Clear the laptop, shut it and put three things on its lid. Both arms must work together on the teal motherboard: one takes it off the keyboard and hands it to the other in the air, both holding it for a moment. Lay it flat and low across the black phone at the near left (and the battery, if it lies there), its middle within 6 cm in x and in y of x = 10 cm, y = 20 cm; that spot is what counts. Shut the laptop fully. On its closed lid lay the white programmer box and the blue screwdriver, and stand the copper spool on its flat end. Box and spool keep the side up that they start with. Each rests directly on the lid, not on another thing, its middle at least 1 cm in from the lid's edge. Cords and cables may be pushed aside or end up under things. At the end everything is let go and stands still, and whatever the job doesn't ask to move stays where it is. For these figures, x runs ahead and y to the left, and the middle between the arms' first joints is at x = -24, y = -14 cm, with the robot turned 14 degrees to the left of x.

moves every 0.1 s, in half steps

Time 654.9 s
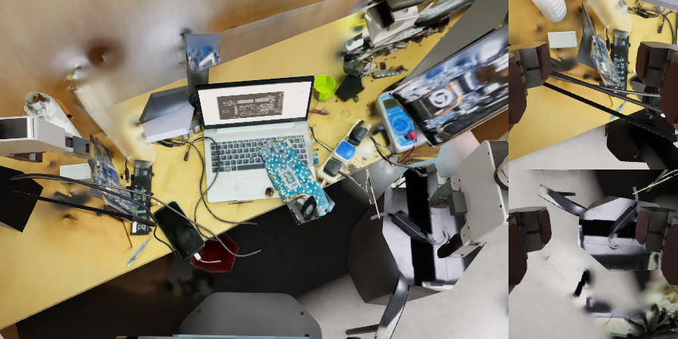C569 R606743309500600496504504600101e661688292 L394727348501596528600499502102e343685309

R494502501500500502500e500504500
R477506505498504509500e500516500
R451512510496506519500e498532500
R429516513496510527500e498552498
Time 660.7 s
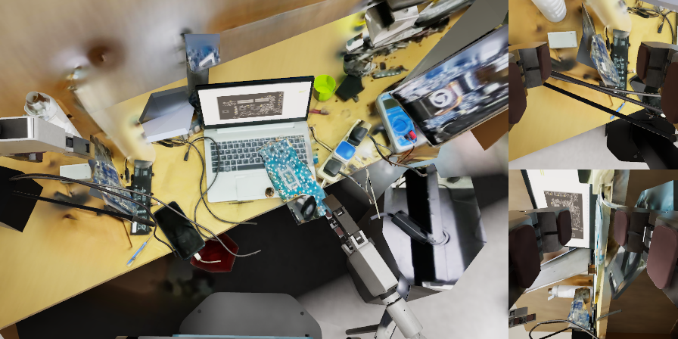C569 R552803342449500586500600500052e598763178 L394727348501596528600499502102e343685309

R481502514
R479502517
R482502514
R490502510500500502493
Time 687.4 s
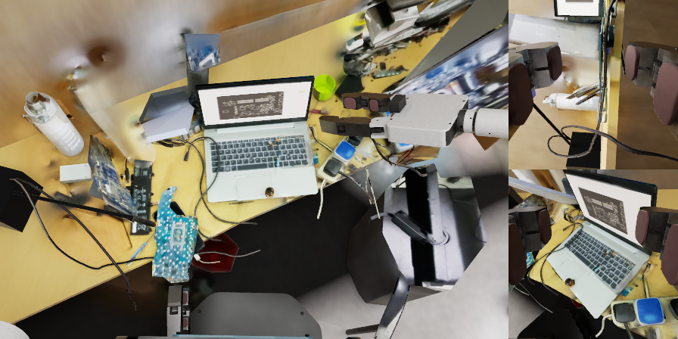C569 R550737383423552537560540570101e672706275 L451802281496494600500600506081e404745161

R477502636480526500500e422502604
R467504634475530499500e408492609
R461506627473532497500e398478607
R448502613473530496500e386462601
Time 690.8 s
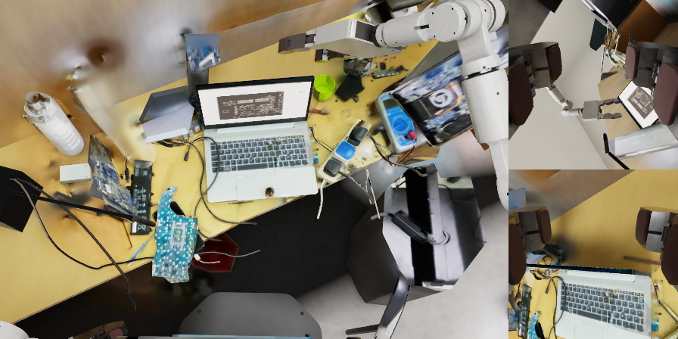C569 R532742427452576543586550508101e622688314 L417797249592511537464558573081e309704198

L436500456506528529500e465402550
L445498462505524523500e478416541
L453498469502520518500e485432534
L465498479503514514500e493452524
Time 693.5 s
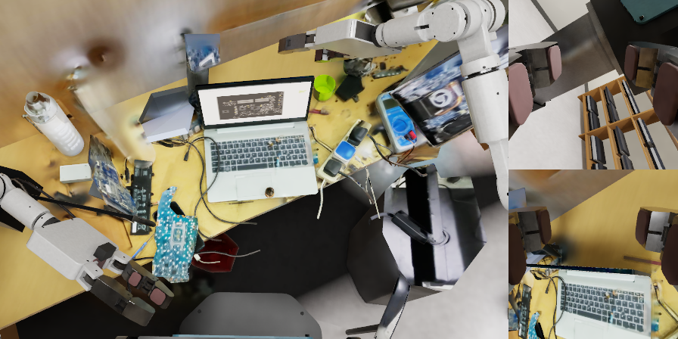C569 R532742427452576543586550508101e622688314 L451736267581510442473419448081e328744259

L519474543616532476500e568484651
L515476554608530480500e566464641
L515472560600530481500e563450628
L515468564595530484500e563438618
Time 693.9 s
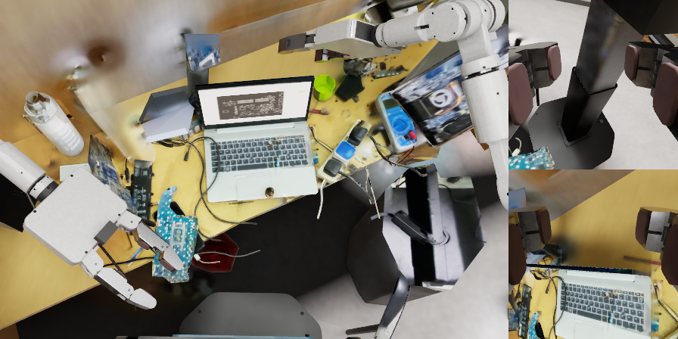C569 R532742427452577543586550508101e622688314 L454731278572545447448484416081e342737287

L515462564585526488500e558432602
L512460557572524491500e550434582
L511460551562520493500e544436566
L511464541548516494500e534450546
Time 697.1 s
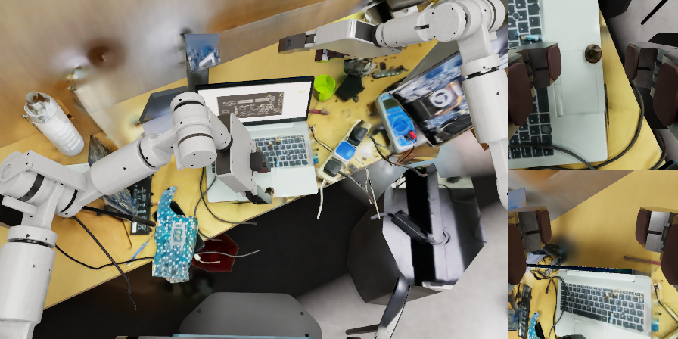C569 R532742427452577543586550508101e622688314 L508788351535594499499499400068e403715319

L506522501500500500476
L508528498e521532485
L508526498500500500505e525538483
L509526496
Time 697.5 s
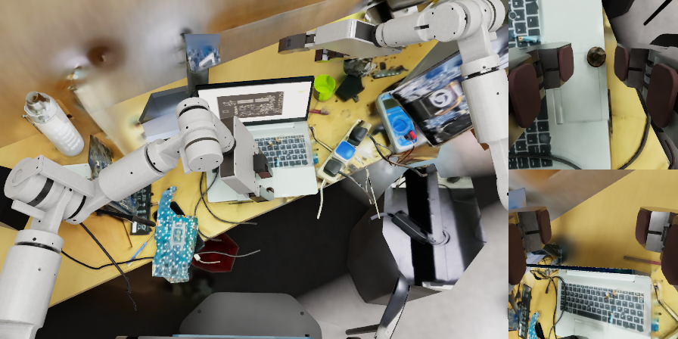C569 R532742427452577543586550508101e622688314 L510792351535594500499500400055e406720317

L505528497
L504528499
L502518500e518524486
L502518500e519526486
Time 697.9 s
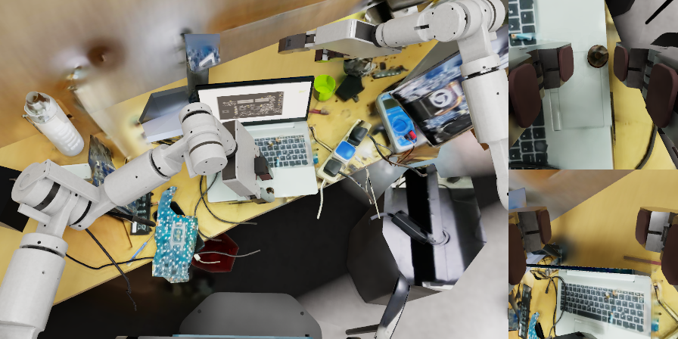C569 R532742427452577543586550508101e622688314 L511797351535594500499500400055e407724315

L507522496
L504518497
L502512500
L500506500500500502468
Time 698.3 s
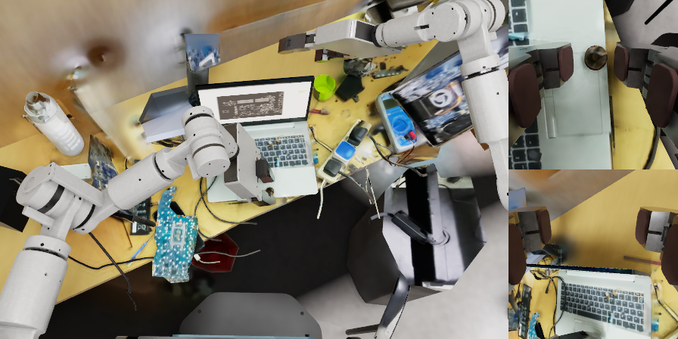C569 R532742427452577543586550508101e622688314 L512800351535594499499499400042e409726314

L500502500500500500470e512512491
L500504500e510516490
L501508496
L500506498
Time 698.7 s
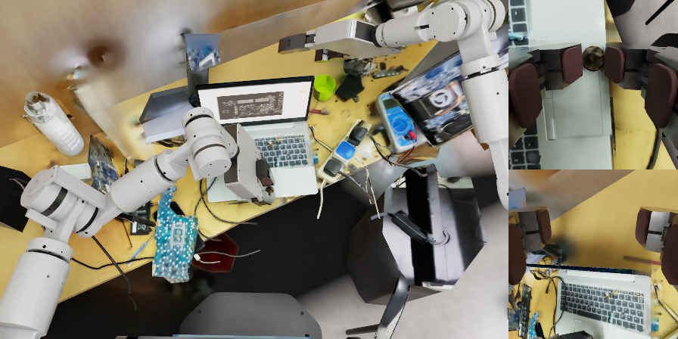C569 R532742427452577543586550508101e622688314 L512801351535594499500500400025e410728313

L500506500
hold
L500500500
L500488500
L500476500
L500480500
L500478500e510494500
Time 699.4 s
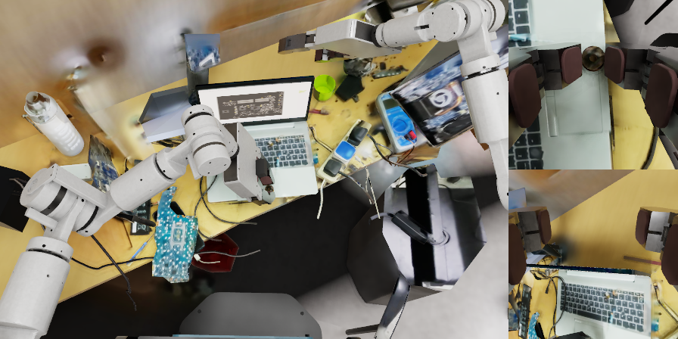C569 R532742427452577543586550508101e622688314 L512798351535594499499499400025e410727313

L500474500e511490502
L502472500
L500480500
L500492502
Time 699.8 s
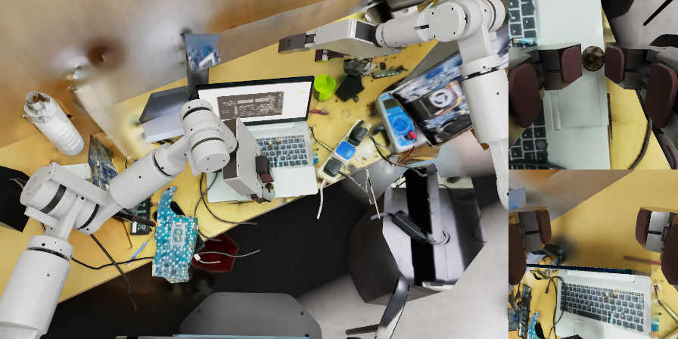C569 R532742427452577543586550508101e622688314 L512794351535594499499500400025e411725314

hold
hold
hold
L499496494e496498501
L494488481e482500504
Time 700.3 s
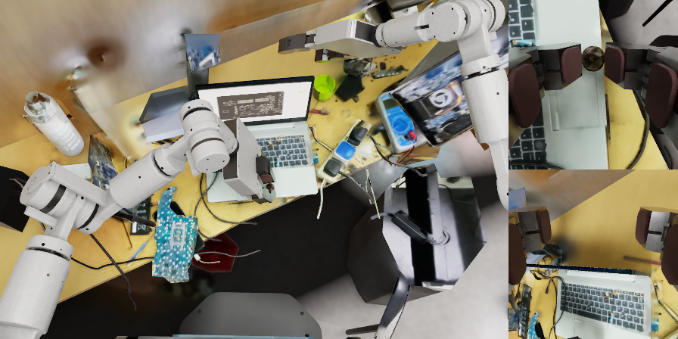C569 R532742427452577543586550508101e622688314 L512793350535594499499499400025e410725314

L484480464502500498500e462502506
L472478446e444506506
L462484434e438504505
L454490428e437504503
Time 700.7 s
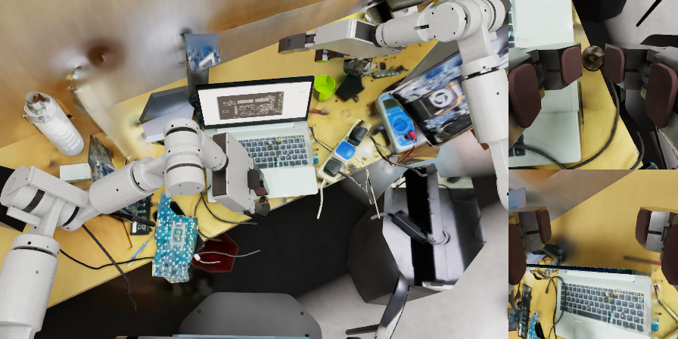C569 R532742427452577543586550508101e622688314 L506788337536593500500500400025e400725315

L451498431e443504500
L453504440499500504500e453502500
L470504463e476498501
L490502490e488500500
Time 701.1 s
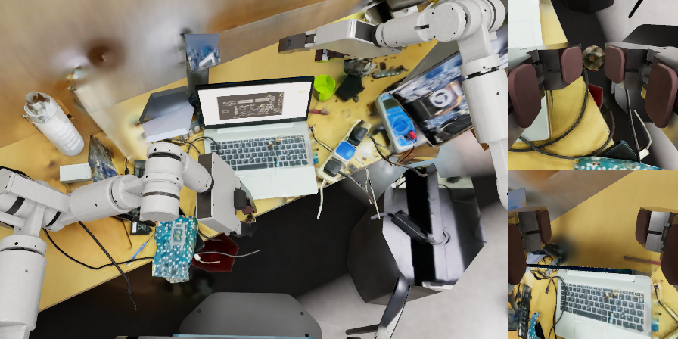C569 R532742427452577543586550508101e622688314 L498789326534594499499499400025e392726315

hold
hold
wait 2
R496510503500500500463
R493522506500500500463
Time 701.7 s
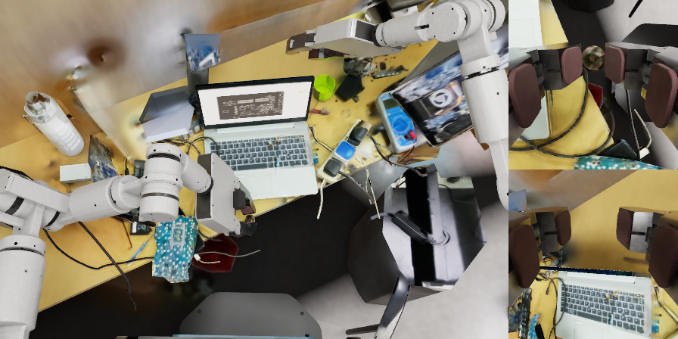C569 R531742428452576543586550508063e622689314 L498789326534594499499499400025e392726315

R491524506
R491528506
R495516503
R496518501500500500474
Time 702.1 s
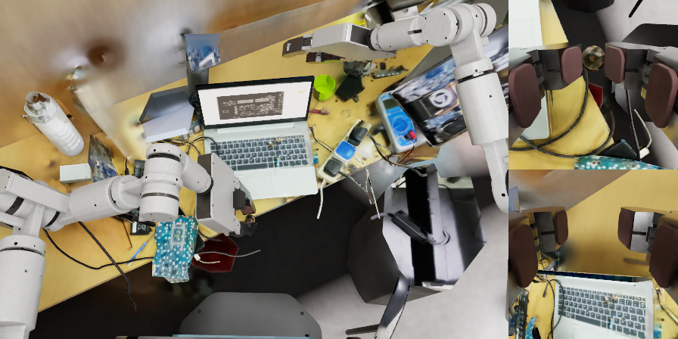C569 R530747429452576543586550508050e621691314 L498789326534594499499499400025e392726315

R494524501500500500471
R496530501
R494528501500500500509
R496518501
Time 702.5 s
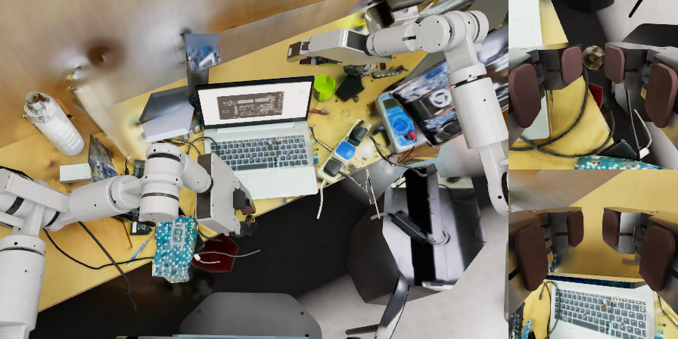C569 R529752429452576543586550507033e621694314 L498789326534594499499499400025e392726315

R497518496500500500485
R496522493500500500485
R496528491
R498528492
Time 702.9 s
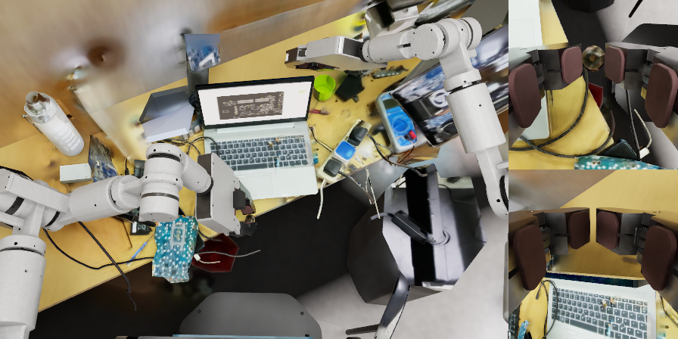C569 R528756428452576543586550508016e622697313 L498789326534594499499499400025e392726315

R498518482
R499508474
R501504473
R501504475
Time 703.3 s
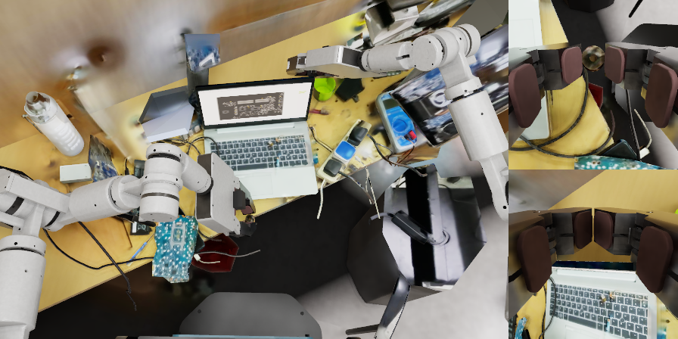C569 R528758423452576544586550508016e626700312 L498789326534594499499499400025e392726315

R501500473
R502500471
R502498471
R503498473
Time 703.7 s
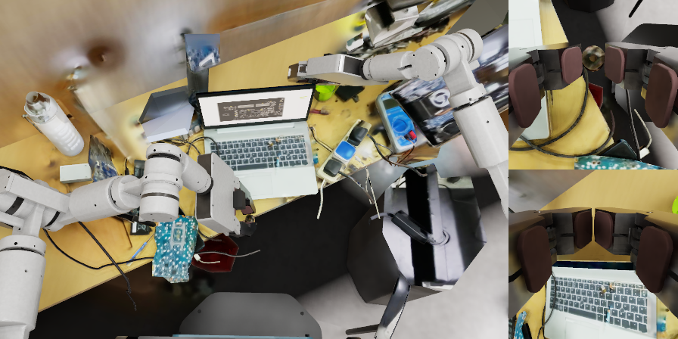C569 R529758418452576544587549508017e631701310 L498789326534594499499499400025e392726315

R501500484
R501500484
R501498475
R503500473
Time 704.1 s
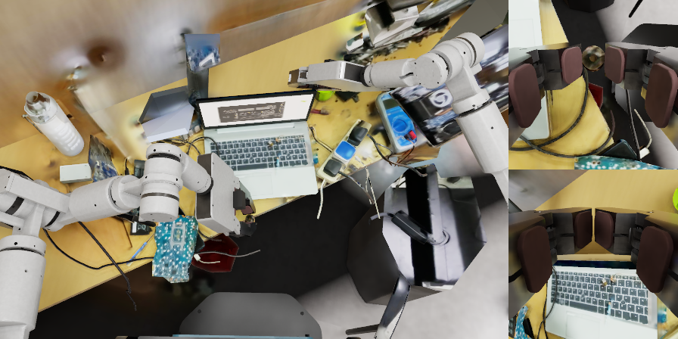C569 R529757413452576544587549508017e634701309 L498789326534594499499499400025e392726315

R503500473
R503500483
R503500483
R501500475
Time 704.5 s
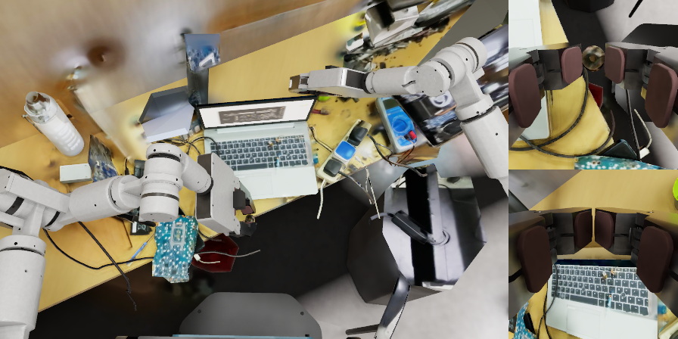C569 R529757409452576544587549508017e637702307 L498789326534594499499499400025e392726315

R502502471
R504502471
R503502483
R503502485
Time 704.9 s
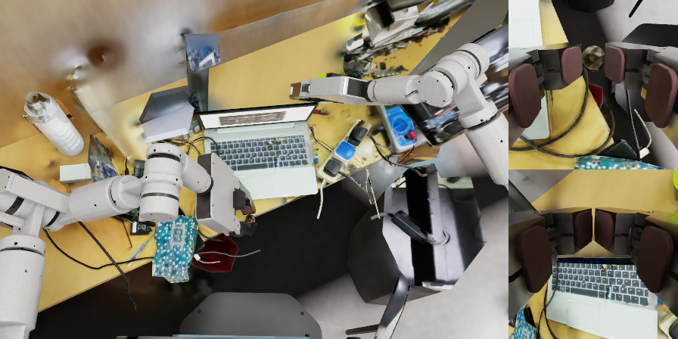C569 R529757404452576544587549508017e640702305 L498789326534594499499499400025e392726315

R503504475
R503506473500498500500
R503506473
R501502484
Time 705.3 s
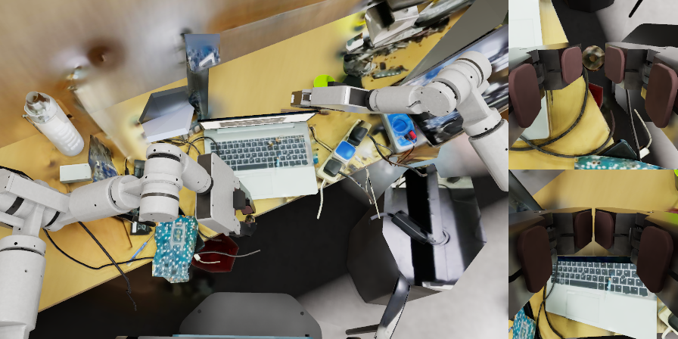C569 R530758399452576544586549509017e643703303 L498789326534594499499499400025e392726315

R501506484500498498500
R501508477501496496500
R501508473501494496500
R501510473
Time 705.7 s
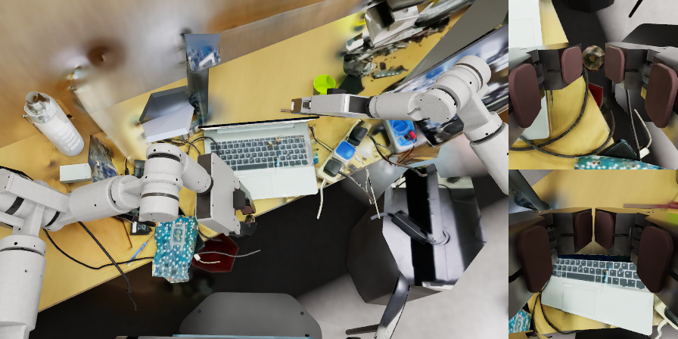C569 R530760394452577543587547512017e645703302 L498789326534594499499499400025e392726315

R501506484502498498500
R501508485501496496500
R499510478501492496500
R499512476503492495500
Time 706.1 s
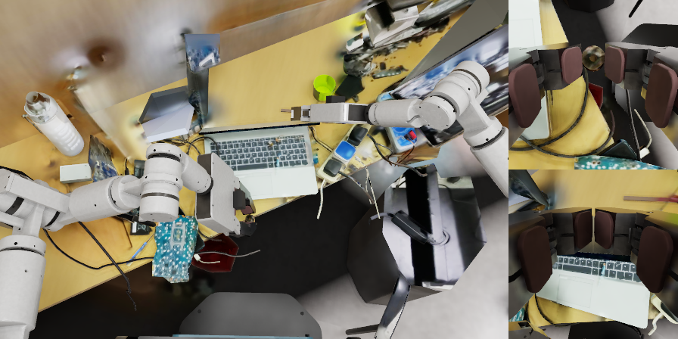C569 R530762390453578542588545516017e646703301 L498789326534594499499499400025e392726315

R499512476503492495500
R501510484
R501510487501496496500
R500514480503492493500
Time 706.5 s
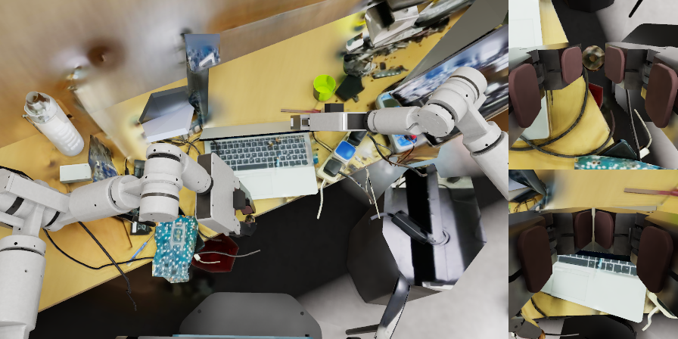C569 R530764386454579541589542521017e647703301 L498789326534594499499499400025e392726315

R497516476503490493500
R497516478503492493500
R500510488
R499512486502494498500
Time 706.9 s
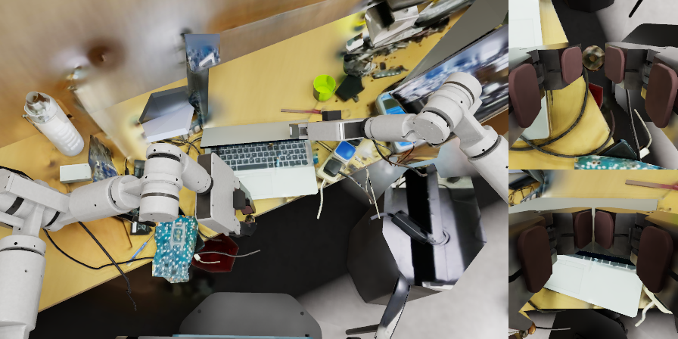C569 R530767382455580540589538526017e648703300 L498789326534594499499499400025e392726315

R498516482501490496500
R500520480503490493500
R499520478503490493500
R499512486501494496500
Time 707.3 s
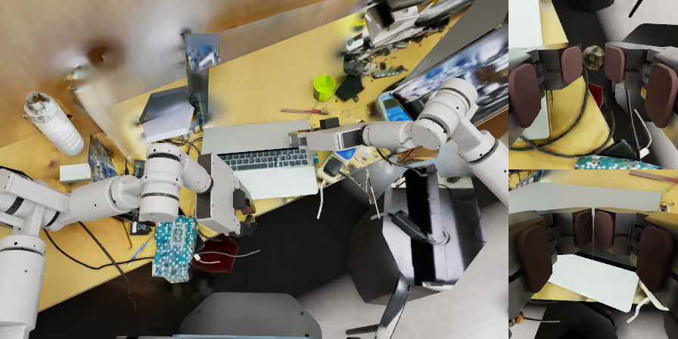C569 R529770378455581538588533533017e648704300 L498789326534594499499499400025e392726315

R498514490501496496500
R497518484503492493500
R498522480503490493500
R498522482503490493500
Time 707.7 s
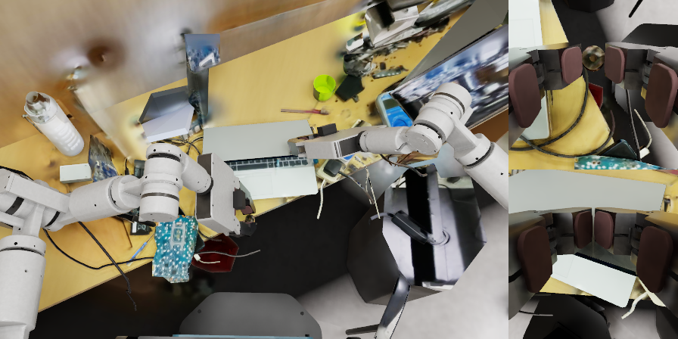C569 R529774375457582536588529538017e648704300 L498789326534594499499499400025e392726315

R500514490501494496500e502490500
R498514490502494498500e504490499
R500520488503492495500
R499522486503492493500
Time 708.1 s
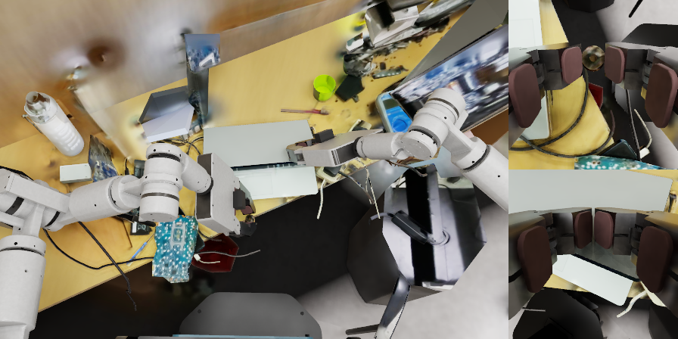C569 R529778372458583536587526543017e648704300 L498789326534594499499499400025e392726315

R499524484501492494500
R498514490
R498516490502498498500
R500522488502496498500
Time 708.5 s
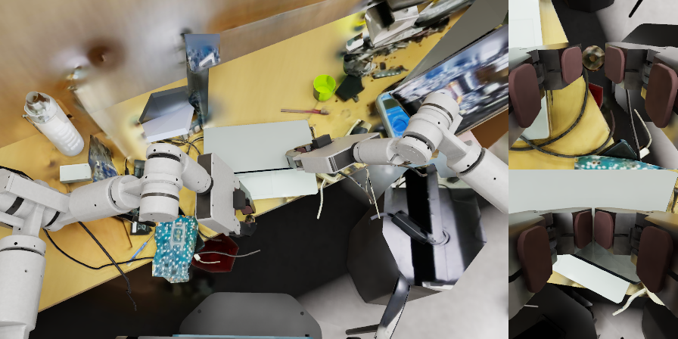C569 R528782370459584535586523547017e648705300 L498789326534594499499499400025e392726315

R501528485
R500526488502496498500
R500516492e504490499
R499516494e504490499
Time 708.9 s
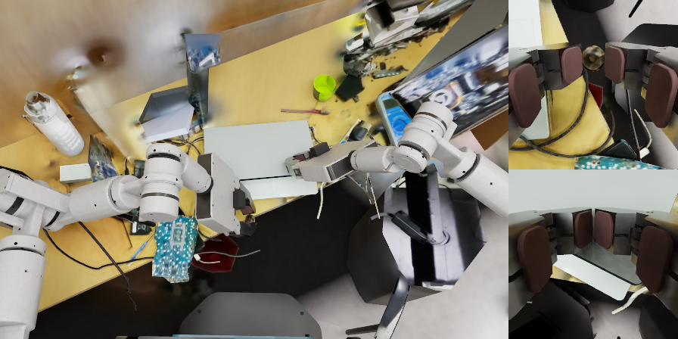C569 R528787368459584534584521549017e649706299 L498789326534594499499499400025e392726315

R503524493
R500528492
R500528492
R501518494
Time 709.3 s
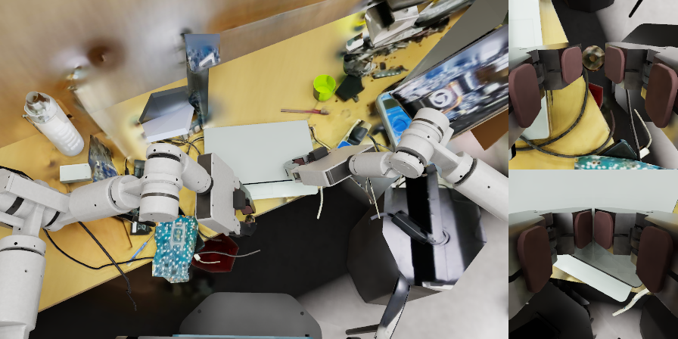C569 R528792367459584534585521549017e649707298 L498789326534594499499499400025e392726315

R499516496
R497524495
R498528492e500498500
R499528494e500496500
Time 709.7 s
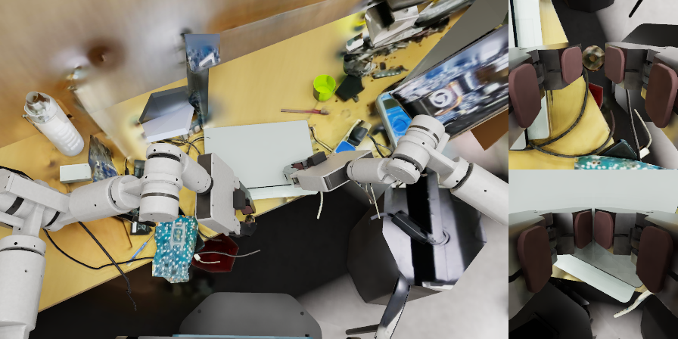C569 R528797365459584534584521549017e650708298 L498789326534594499499499400025e392726315

R502518498
R500512498
R500514498
R502516500
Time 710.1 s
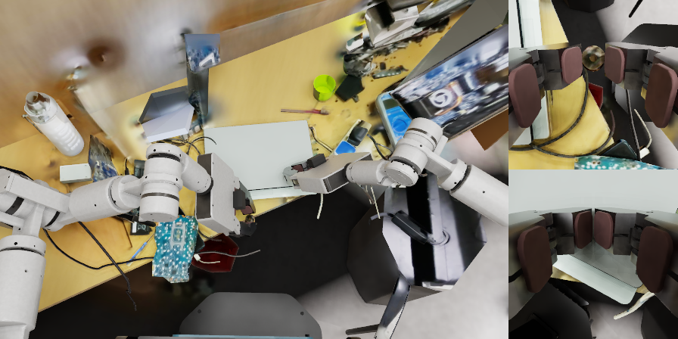C569 R528799365459584535585521549017e650709297 L498789326534594499499499400025e392726315

R500514500
R500508498
hold
R500488502
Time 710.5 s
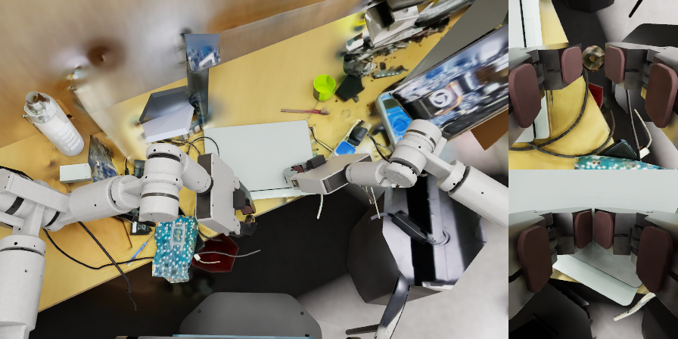C569 R528801365459585534585521549017e650709297 L498789326534594499499499400025e392726315

R500476500
R500484500e499478506
R500484502500498500540e499476506
R500474502500498498540
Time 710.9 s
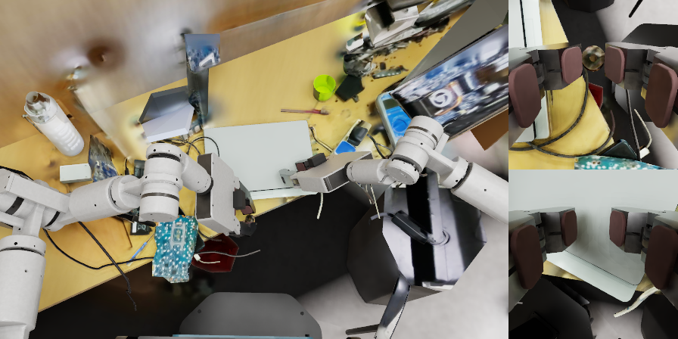C569 R528797365459585534584521549051e650705298 L498789326534594499499499400025e392726315

R500472502500500498517
R498470500502500500540
R500470500502500502540
R500470500500500500516
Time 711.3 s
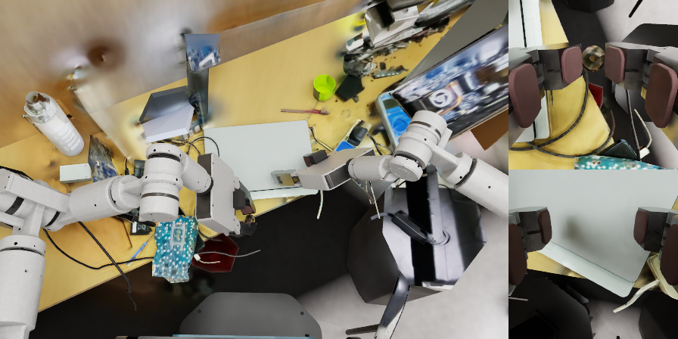C569 R528792365460585534585520550100e650702299 L498789326534594499499499400025e392726315

R500480502
R500492502
Re504490499
Re502490500
